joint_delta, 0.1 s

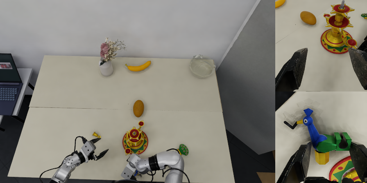R joints -84 -29 93 -24 -3 47 67, 195 -12 17, 1 -1 -100, 55 83 0, 52. L joints 16 88 13 -27 -71 11 -28, 263 150 156, 58 -69 -42, -77 -64 0, 61. Camera 72 -42 1107, 46 3 -89, 3 -100 -2

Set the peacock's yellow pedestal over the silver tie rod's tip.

R496503498495504508507459 L500500500500500500500501
